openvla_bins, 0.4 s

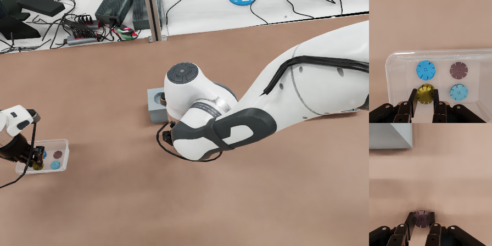R 1 74 872, 2 53 85, 99 -12 5, 28. L -478 126 851, 4 52 85, 100 -4 -3, 28. Camera 799, -4 -52 -85

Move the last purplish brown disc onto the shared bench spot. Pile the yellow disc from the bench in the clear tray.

129 123 120 129 128 128 146 128 123 119 128 127 127 124
